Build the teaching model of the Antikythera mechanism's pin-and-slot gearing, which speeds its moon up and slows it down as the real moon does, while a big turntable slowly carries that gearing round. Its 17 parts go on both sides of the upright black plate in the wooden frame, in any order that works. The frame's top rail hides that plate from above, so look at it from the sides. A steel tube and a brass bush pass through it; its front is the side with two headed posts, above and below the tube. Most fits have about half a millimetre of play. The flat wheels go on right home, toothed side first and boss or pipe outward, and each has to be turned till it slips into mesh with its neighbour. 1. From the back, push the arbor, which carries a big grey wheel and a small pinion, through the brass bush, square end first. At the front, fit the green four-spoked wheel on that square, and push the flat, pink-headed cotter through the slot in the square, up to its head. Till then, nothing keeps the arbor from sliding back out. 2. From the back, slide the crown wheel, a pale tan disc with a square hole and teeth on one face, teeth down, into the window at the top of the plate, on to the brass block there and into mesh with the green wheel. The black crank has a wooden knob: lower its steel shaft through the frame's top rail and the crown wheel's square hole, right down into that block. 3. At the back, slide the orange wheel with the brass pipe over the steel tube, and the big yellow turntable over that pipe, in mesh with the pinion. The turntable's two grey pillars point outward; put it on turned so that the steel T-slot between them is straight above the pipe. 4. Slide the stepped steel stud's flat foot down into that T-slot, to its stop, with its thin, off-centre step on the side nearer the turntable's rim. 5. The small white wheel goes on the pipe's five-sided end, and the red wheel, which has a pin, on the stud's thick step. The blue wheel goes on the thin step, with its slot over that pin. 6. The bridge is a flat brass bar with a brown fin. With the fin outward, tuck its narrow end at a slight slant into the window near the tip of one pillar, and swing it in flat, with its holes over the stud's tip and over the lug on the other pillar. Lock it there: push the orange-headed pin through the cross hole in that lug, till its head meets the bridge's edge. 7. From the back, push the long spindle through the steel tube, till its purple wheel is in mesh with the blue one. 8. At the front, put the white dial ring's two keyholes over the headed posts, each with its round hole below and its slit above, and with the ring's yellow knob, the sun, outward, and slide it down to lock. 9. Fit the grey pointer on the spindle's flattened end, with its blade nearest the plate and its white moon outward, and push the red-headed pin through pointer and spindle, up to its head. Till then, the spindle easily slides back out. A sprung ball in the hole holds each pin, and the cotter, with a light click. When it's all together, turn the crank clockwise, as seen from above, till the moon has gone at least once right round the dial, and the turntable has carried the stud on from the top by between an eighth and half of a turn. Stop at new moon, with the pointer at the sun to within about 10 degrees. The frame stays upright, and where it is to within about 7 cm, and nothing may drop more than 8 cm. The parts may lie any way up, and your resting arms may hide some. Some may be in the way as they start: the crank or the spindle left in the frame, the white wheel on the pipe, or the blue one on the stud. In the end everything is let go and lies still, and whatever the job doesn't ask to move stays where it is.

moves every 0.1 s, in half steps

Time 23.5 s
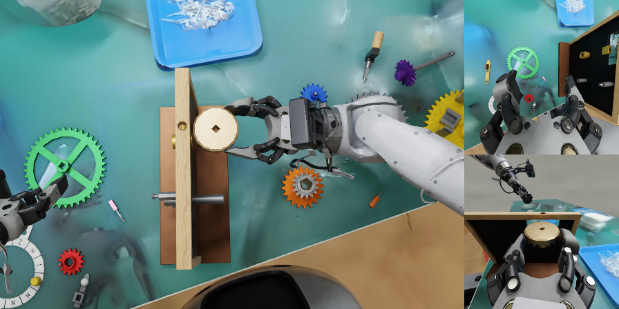C580 R499685295401485498498498600063e612659246 L429683274517576563597476503086e393602166

R496500501
R491500502
R487500501
R489500503e495496513
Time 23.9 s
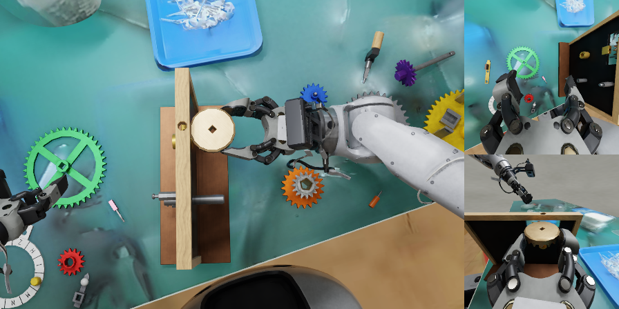C580 R497686295401485498498498600063e611659247 L429683274517576563597476503086e393602166

R489500501e496494514
R491500502
R493500502
R495500503
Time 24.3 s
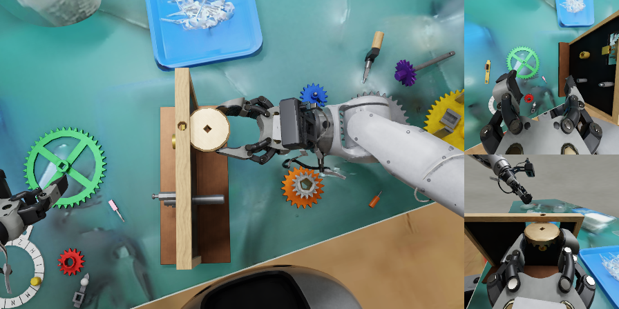C580 R496685295401485498498497600063e610658248 L429683274517576563597476503086e393602166

hold
hold
hold
R489500501
R481500501
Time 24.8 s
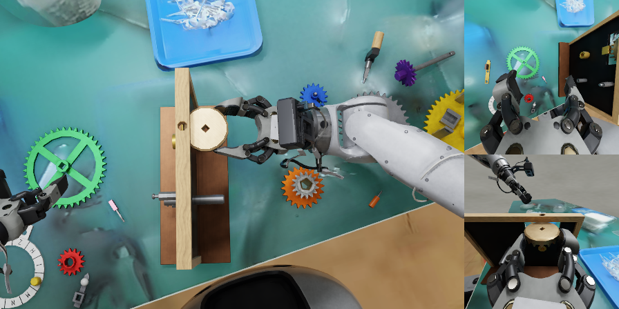C580 R494686295401485498498497600063e609659248 L429683274517576563597476503086e393602166

R475498500
R475498500
R484498500
R488498499
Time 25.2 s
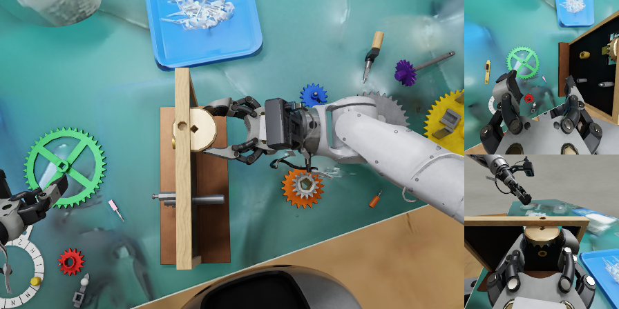C580 R490685295401485498498497600063e607660249 L429683274517576563597476503086e393602166

R487500501
R488500499
R490502499
R492502500
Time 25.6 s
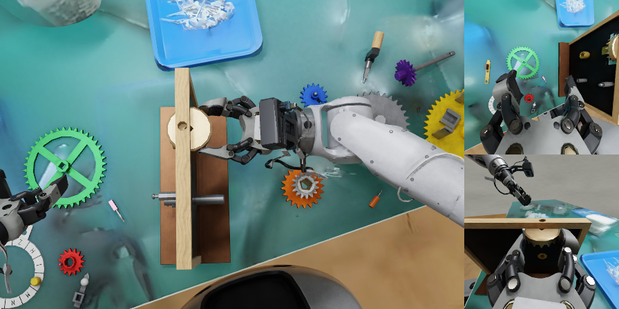C580 R488685295401485498498498600063e605660249 L429683274517576563597476503086e393602166

R492502500
R492502498
R492502498e496496509
R492502500e495496511
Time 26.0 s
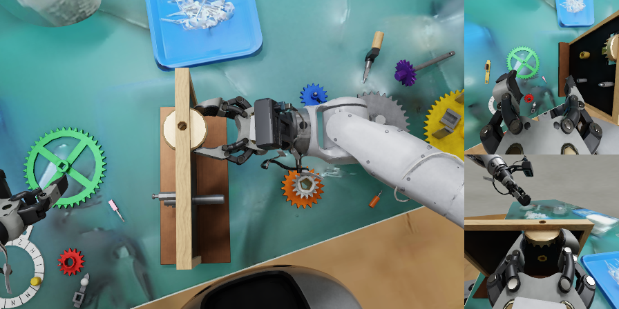C580 R487685294401485498498498600063e604660250 L429683274517576563597476503086e393602166

R496502499
hold
hold
hold
R500502500500500500514
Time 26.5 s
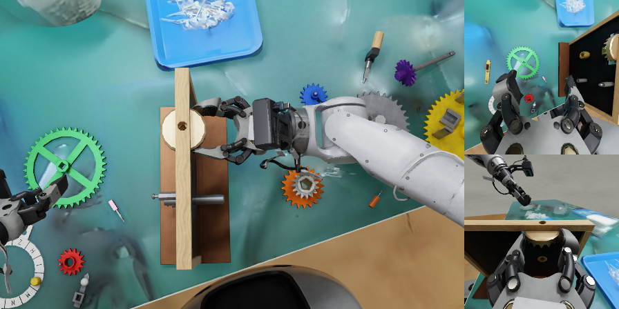C580 R486685294401485498498497600063e604660250 L429683274517576563597476503086e393602166

R501502498500500500510
R501502498500500500508
hold
R527504499
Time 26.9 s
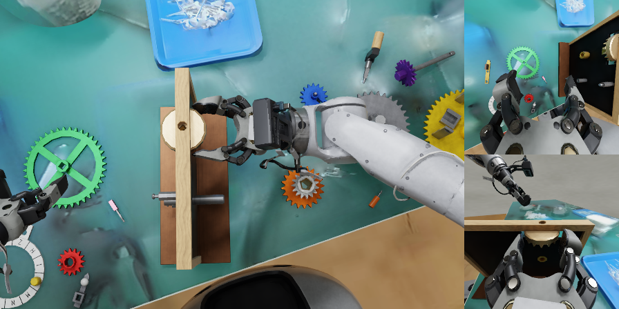C580 R487685295401484498498497600072e605659250 L429683274517576563597476503086e393602166

R551506501
R567518513500502492500
R570522525500504485500
R569522530500506485500
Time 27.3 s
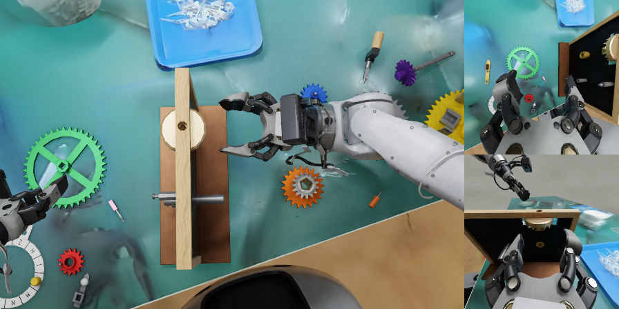C580 R499688297401490499500497600072e612656250 L429683274517576563597476503086e393602166

R567526536502506484500
R562530539501506480500
R563530543502508478500
R542514530501504488500
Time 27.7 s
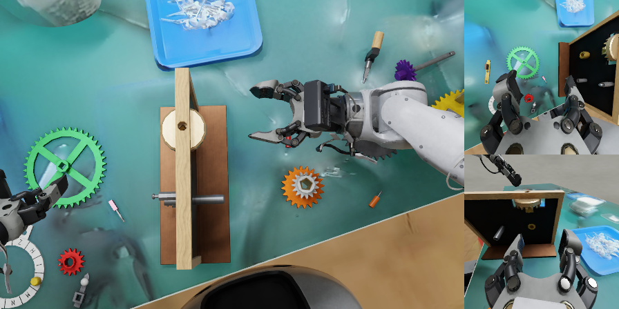C580 R510693304400502503503497600072e618652250 L429683274517576563597476503086e393602166

R540514529501504488492
R548522537503506482492
R562526547502508478495
R541514533501506488500
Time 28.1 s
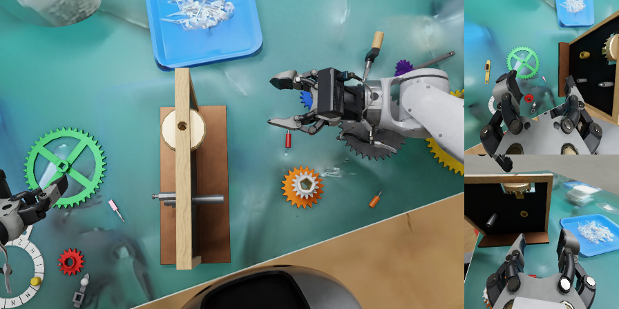C580 R519697311401513507506496600065e621649250 L429683274517576563597476503086e393602166

R541514533501506488500
R551522536500506484500
R564524546501508480500
R543514532502506486500e512478511
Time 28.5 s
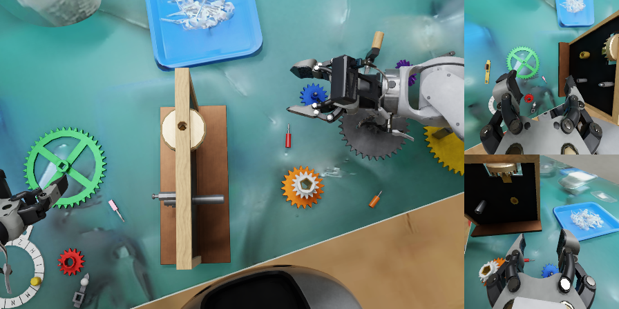C580 R528701317404524511510495599065e623646251 L429683274517576563597476503086e393602166

R541512532502504486500e512476511
R552520532501504482500
R565522544501508480500
R544514528501506488500
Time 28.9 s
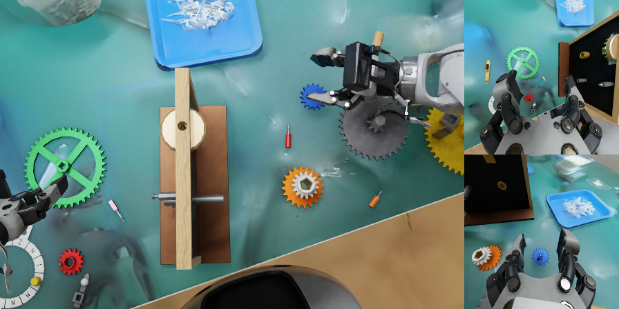C580 R537705324407534515513493599065e625642253 L429683274517576563597476503086e393602166

R545512526501506488500
R554516531500506484500
R568518541499508479500
R544510528501506488500
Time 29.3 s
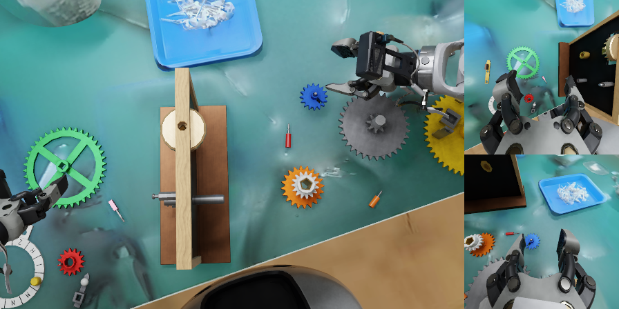C580 R547708329412544518516491598065e626640254 L429683274517576563597476503086e393602166

R544508528501506488500
R556514531500506484500e506480510
R570514539501508482500e505476512
R547510525501506488500
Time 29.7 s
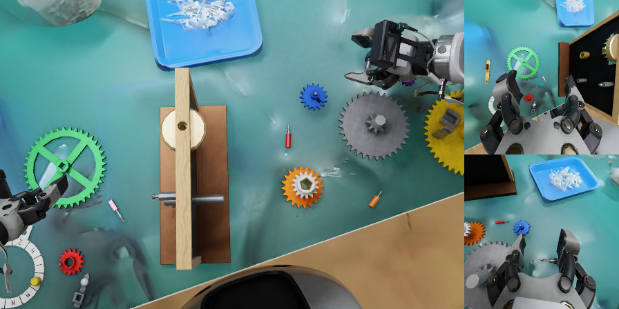C580 R557710335418552522519489597065e627637255 L429683274517576563597476503086e393602166

R545510524499506487500
R556516529498506483500
R568516539501508482500
R543510526501506488500
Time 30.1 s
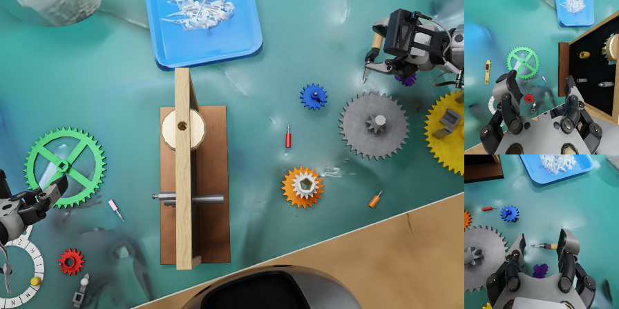C580 R567713341425561526523487597065e627636257 L429683274517576563597476503086e393602166

R536512520499504489500
R538514520499504487500
R541516525499506487500
R530512518500504492500
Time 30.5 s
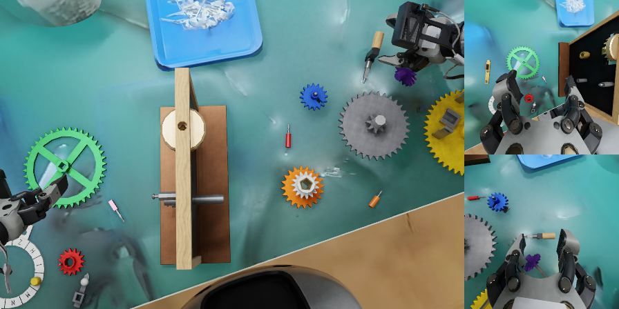C580 R574715345430566528525486596065e626635258 L429683274517576563597476503086e393602166

R525510515500504492500e495488513
R514506508e497486512
R509510504
R505514505
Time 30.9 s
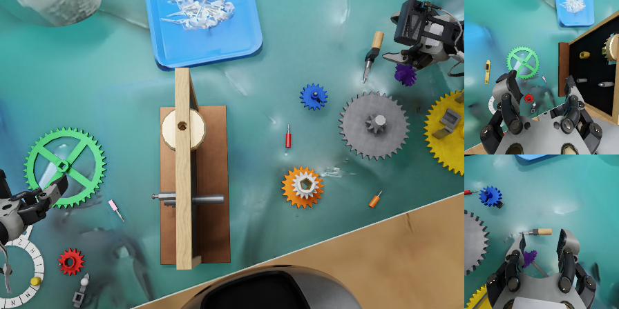C580 R577717347433568529526485595065e625634260 L429683274517576563597476503086e393602166

R501516504
R499514504
R499514504499500498500
R499516502
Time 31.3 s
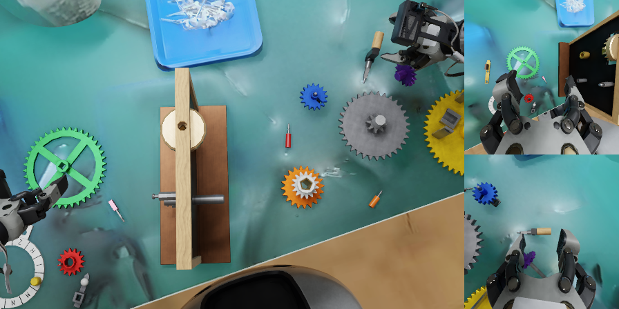C580 R577720348433569529526485595065e622635261 L429683274517576563597476503086e393602166

R498512501
R500508500
Re500492506
Re501490504
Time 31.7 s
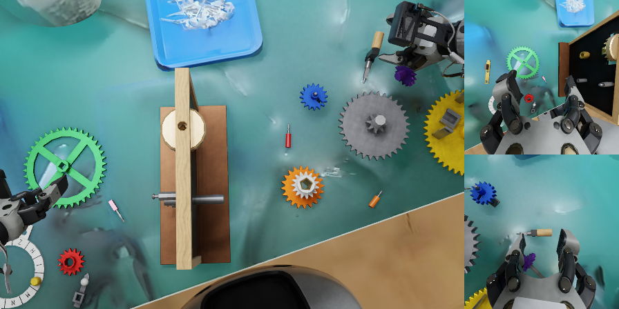C580 R576721348433569529526485596065e621636262 L429683274517576563597476503086e393602166

R504500499
R504498501
hold
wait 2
R497512503
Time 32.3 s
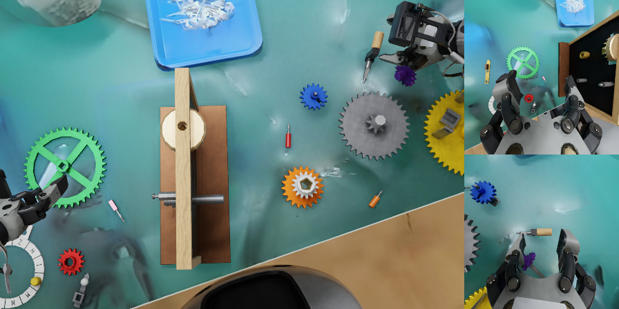C580 R576721348433569529526485596065e621635263 L429683274517576563597476503086e393602166

R493522504
R489526503
R491516502
R496514501
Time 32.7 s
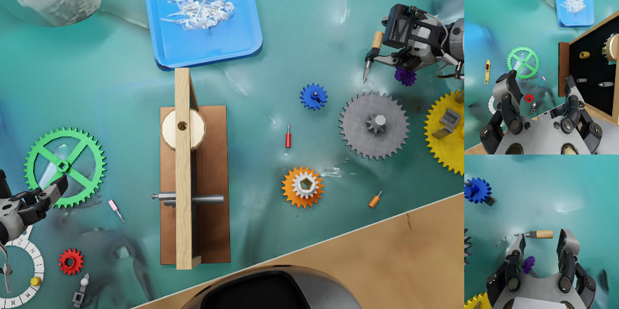C580 R575725349433569529526485596065e617637264 L429683274517576563597476503086e393602166

R496512501
R496514501
R493514502
R495514503
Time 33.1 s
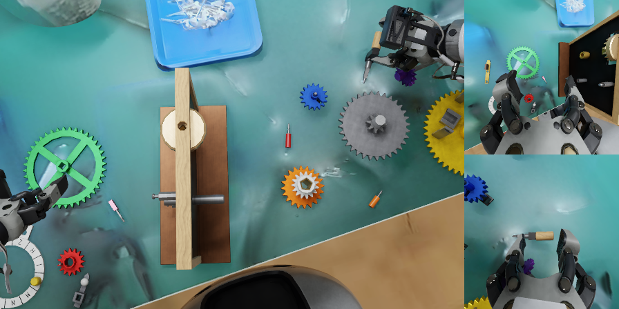C580 R574727349433569529526485595065e614639265 L429683274517576563597476503086e393602166

R494510500
R496508499e496496507
R498506499501500498460
R502504499501498496460
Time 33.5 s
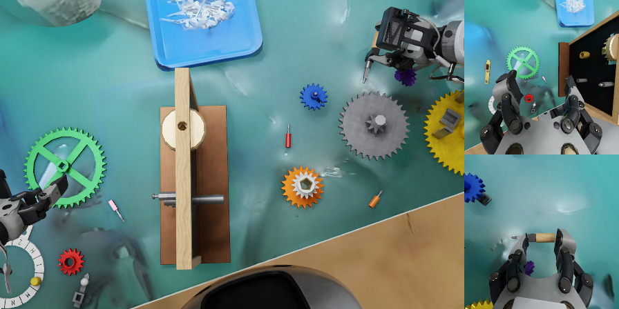C580 R574729349434569529526485595052e613639266 L429683274517576563597476503086e393602166

R500500500500500500460
R502500501500500500460
R500500500500500500460
R498500499500500500460
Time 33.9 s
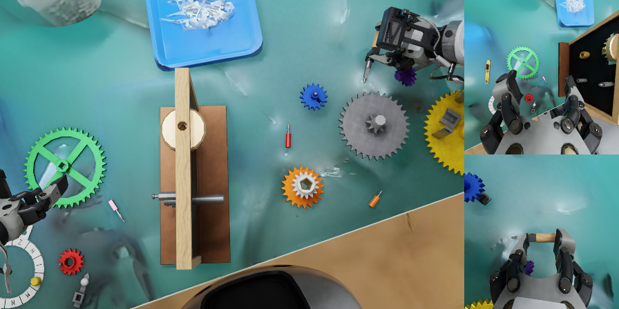C580 R574729349434569529526484595050e613638266 L429683274517576563597476503086e393602166

hold
hold
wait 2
R500474500
R498448499
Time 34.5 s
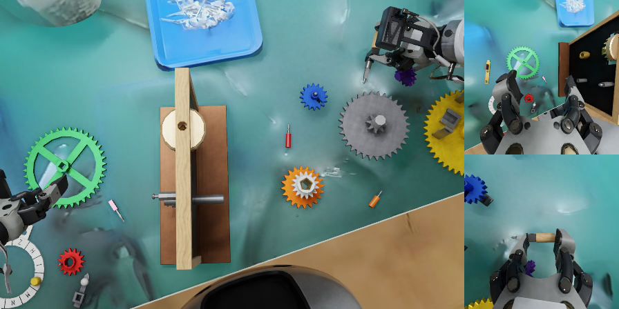C580 R573726349434570529526485595050e616637265 L429683274517576563597476503086e393602166

R470428488514490504490
R442422477528482505490
R425434462531478506490
R427446456530476506490
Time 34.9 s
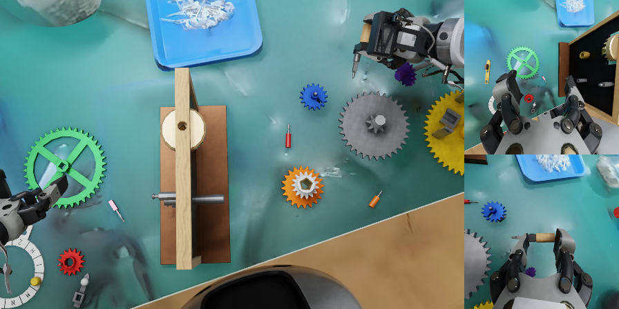C580 R562712345429562533516468593050e627631260 L429683274517576563597476503086e393602166

R431458457528478505490
R437464465526482505490
R450474468518484503490
R450474468518484503490
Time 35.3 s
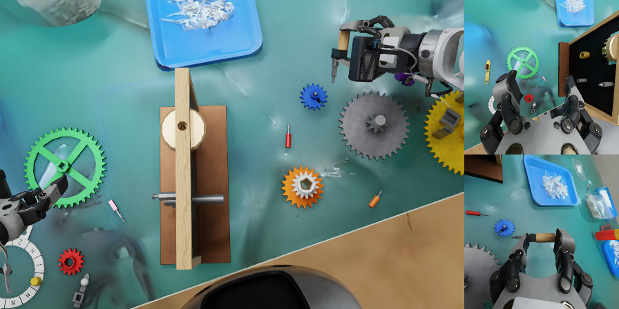C580 R550704339423554534505452588050e630629258 L429683274517576563597476503086e393602166

R446470469522484504490
R448474468519486505490
R451474466519486505490
R448470463522484504490
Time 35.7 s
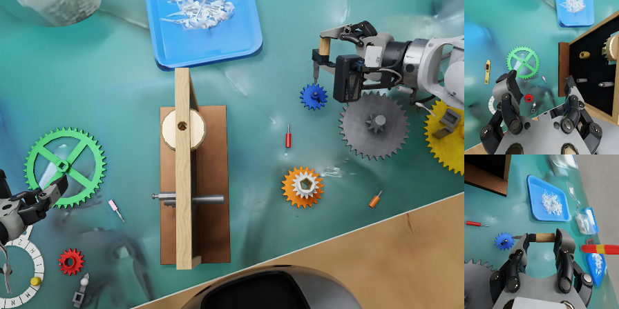C580 R540698334418546534499439579050e631628257 L429683274517576563597476503086e393602166

R451472465519484505490
R445466459521482506490e503510490
R437458450527480507490
R427446446530478510490
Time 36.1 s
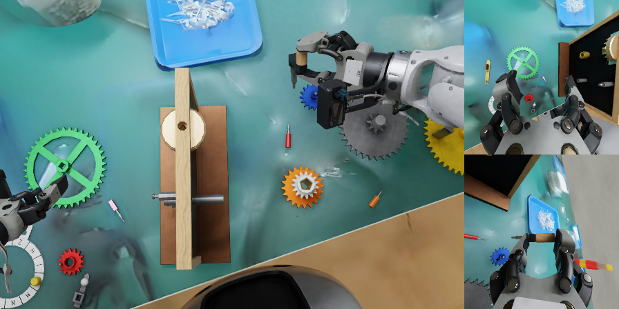C580 R528689326412536531493425566050e632629255 L429683274517576563597476503086e393602166

R428446442530478510490
R430444442530478512490
R429446438530478512490
R432444435530478512490
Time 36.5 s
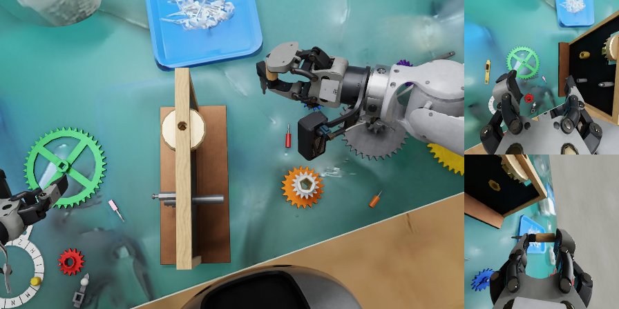C580 R514677315406522524491411545050e631630256 L429683274517576563597476503086e393602166

R433442433528478511490
R435440433530478512490
R432438435532478513490
R434440435529478514490
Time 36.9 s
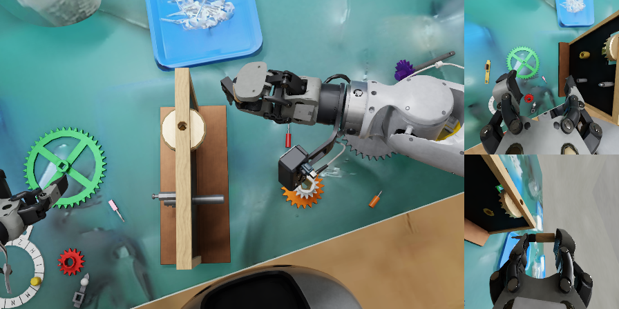C580 R502665302401510514493403523050e629632257 L429683274517576563597476503086e393602166

R434438435529478514490e477524508
R444452444524482510490e478524507
R457466458516486508490
R471478470513490507490
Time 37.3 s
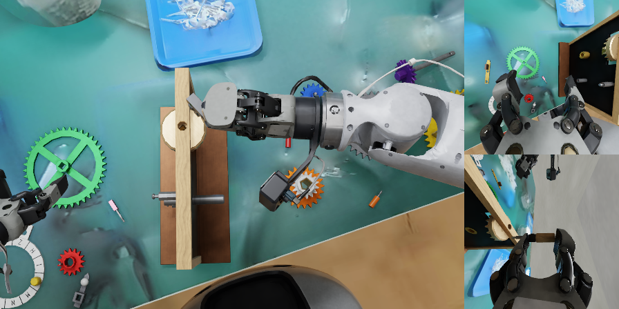C580 R492657293400502503498400507050e625635259 L429683274517576563597476503086e393602166

R475480477511492505490
R480484480509494504490
R487490486505496503490
R492504490504496501490
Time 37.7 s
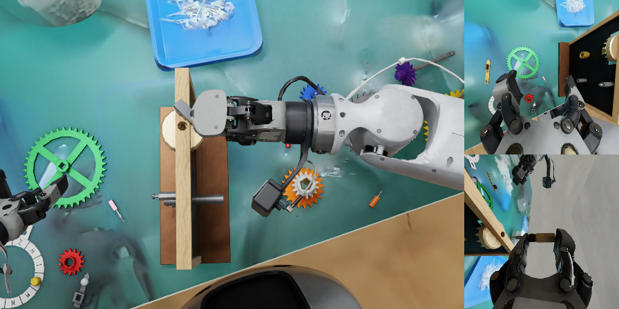C580 R489654290400499500501400502050e623636260 L429683274517576563597476503086e393602166

R494512492
R495516495
R495516495
R495518495502498501490
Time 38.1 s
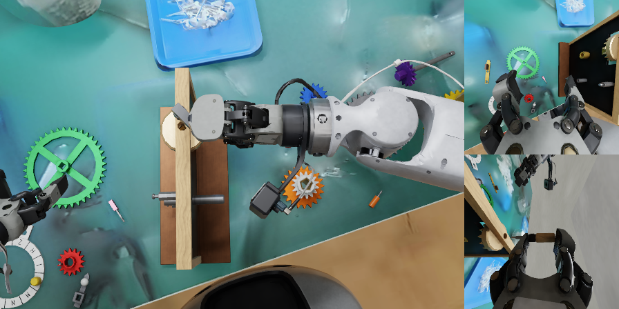C580 R488656289400499499501400501050e623637260 L429683274517576563597476503086e393602166

R495518495
R497514495
R499508496
R499506498
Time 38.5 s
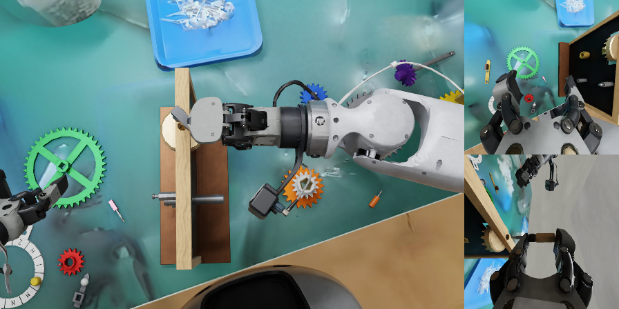C580 R488658288400498498502400500050e622638260 L429683274517576563597476503086e393602166

R499506498
R499504498
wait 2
R501514498
R499524498
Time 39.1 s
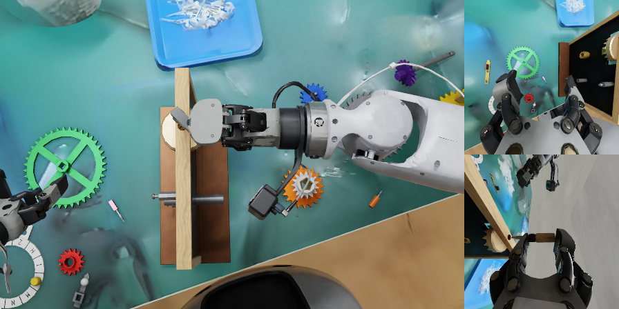C580 R488660288400498498502400500050e621638260 L429683274517576563597476503086e393602166

R498530499
R498528499
R500520500
R501516498
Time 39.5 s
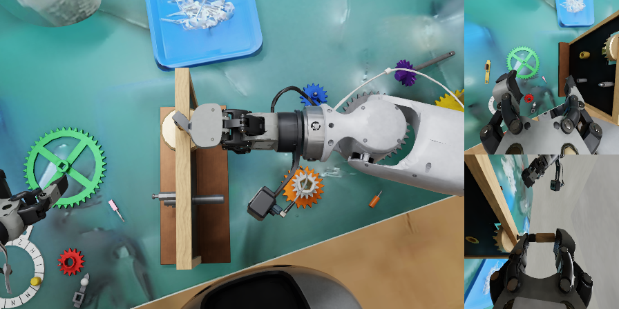C580 R488664288400499498501400500050e620640260 L429683274517576563597476503086e393602166

R500512500
R500514500
R500510500
R501510498
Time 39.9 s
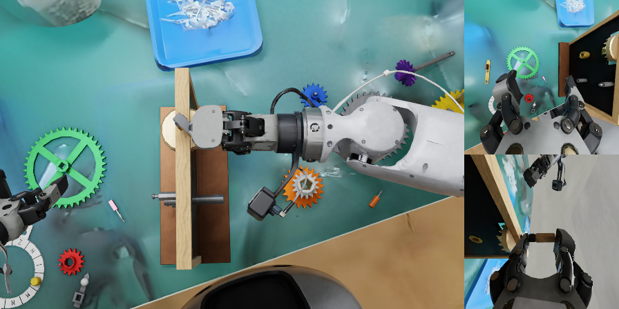C580 R488666288400499498501400500050e620641260 L429683274517576563597476503086e393602166

R500508500
R500510500
R500510500
R500508500
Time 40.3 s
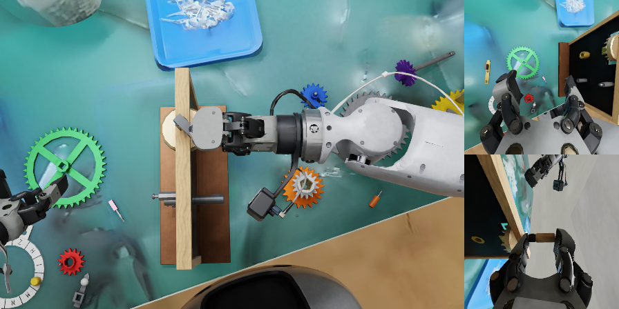C580 R488668288400498498502400500050e619641260 L429683274517576563597476503086e393602166

R500504500
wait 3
R500504500
R500508500
R500510500
